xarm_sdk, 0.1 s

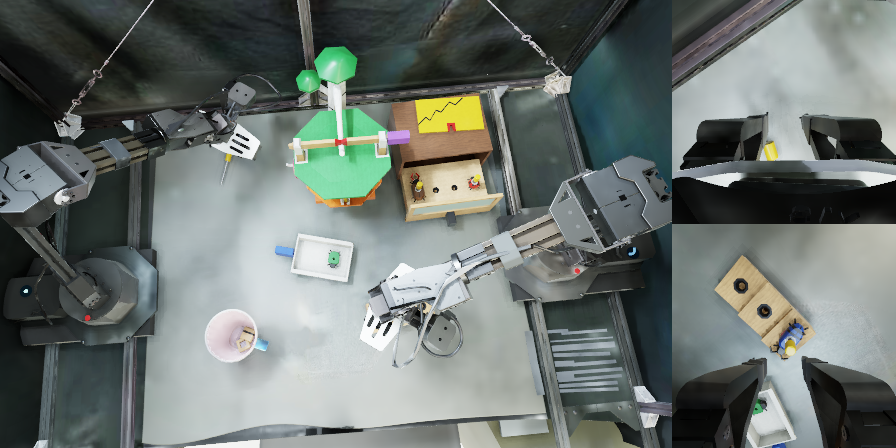R -94 -99 116, 1 -3 -100, -81 59 -2, 29. L 322 184 35, 32 -14 -94, -54 -84 -7, 27. Camera -184 -12 1019, 28 -1 -96, -9 -100 -1
right.set_servo_cartesian([-94.2, -98.8, 116.0, -178.7, -1.3, -126.2])
right.set_gripper_position(404)
left.set_servo_cartesian([321.9, 184.2, 35.2, -176.0, -20.2, -34.2])
left.set_gripper_position(374)

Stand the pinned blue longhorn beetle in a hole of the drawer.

right.set_servo_cartesian([-98.2, -94.2, 105.8, -179.7, -1.0, -126.4])
right.set_gripper_position(415)
left.set_servo_cartesian([320.6, 194.6, 50.8, -171.3, -5.0, -24.3])
left.set_gripper_position(389)
